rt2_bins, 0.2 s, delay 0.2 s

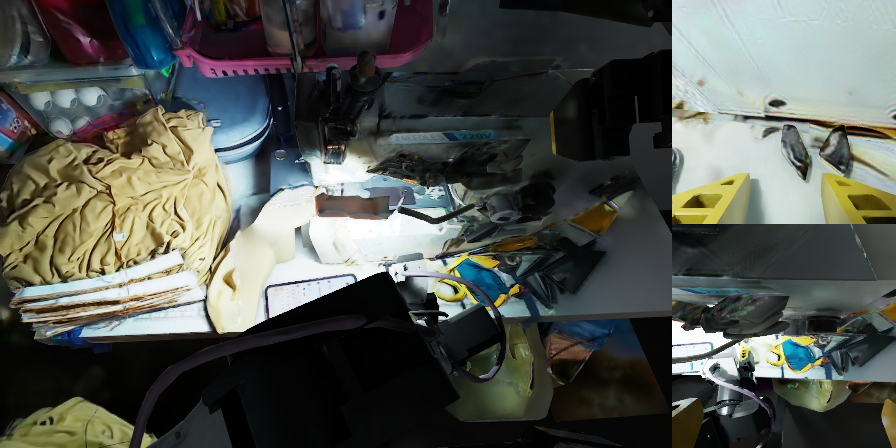R 272 -269 400, 48 1 -88, 3 -100 0, 94. L 291 -129 12, 85 10 -52, 12 -99 1, 35. Camera 57 2 639, 49 -6 -87, -7 -100 3

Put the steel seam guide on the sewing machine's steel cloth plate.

0 128 128 128 128 128 128 0 130 131 128 127 128 129 173
